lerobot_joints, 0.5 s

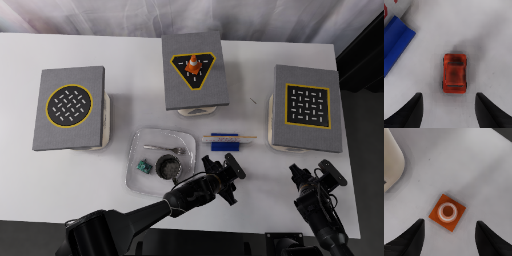R joints 0 71 -25 -40 41 89, 211 -365 79, 30 -40 -87, -80 -60 0, 53. L joints -65 110 -68 7 23 -10, 225 -100 62, 26 -40 -88, -84 -55 0, 52. Camera 148 3 859, 29 2 -96, 4 -100 -1
{"right_j1.pos": 0.4, "right_j2.pos": 71.0, "right_j3.pos": -24.7, "right_j4.pos": -39.6, "right_j5.pos": 40.8, "right_j6.pos": 89.4, "right_grip.pos": 53, "left_j1.pos": -64.9, "left_j2.pos": 109.7, "left_j3.pos": -68.4, "left_j4.pos": 6.5, "left_j5.pos": 23.2, "left_j6.pos": -10.4, "left_grip.pos": 52}

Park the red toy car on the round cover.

{"right_j1.pos": 0.4, "right_j2.pos": 71.0, "right_j3.pos": -24.7, "right_j4.pos": -39.6, "right_j5.pos": 40.8, "right_j6.pos": 89.4, "right_grip.pos": 54, "left_j1.pos": -65.6, "left_j2.pos": 112.2, "left_j3.pos": -70.0, "left_j4.pos": 6.0, "left_j5.pos": 20.6, "left_j6.pos": -9.8, "left_grip.pos": 53}
